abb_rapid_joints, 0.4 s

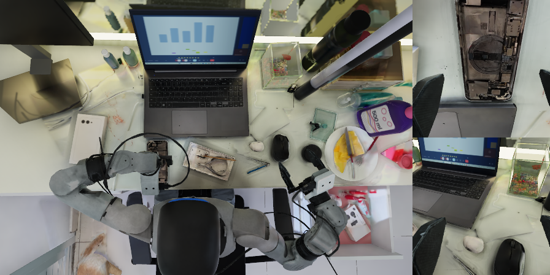R joints 31 -40 -87 -39 63 65 58, 162 -281 187, 88 37 -31, 36 -93 -7, 82. L joints -80 79 -67 -47 -2 -16 -88, 155 119 60, 0 1 -100, 0 100 1, 82. Camera 147 -5 863, 11 -5 -99, -1 -100 5
T_ROB_R: MoveAbsJ [30.8,-40.1,-87.5,-39.2,63.2,64.9,57.9], vmax, fine, tool0;
T_ROB_R: g_MoveTo 82.2;
T_ROB_L: MoveAbsJ [-79.6,79.2,-67.1,-46.8,-2.0,-15.7,-88.0], vmax, fine, tool0;
T_ROB_L: g_MoveTo 82.2;

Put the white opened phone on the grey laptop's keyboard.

T_ROB_L: MoveAbsJ [-73.1,76.8,-70.9,-45.1,8.5,-16.1,-83.6], vmax, fine, tool0;
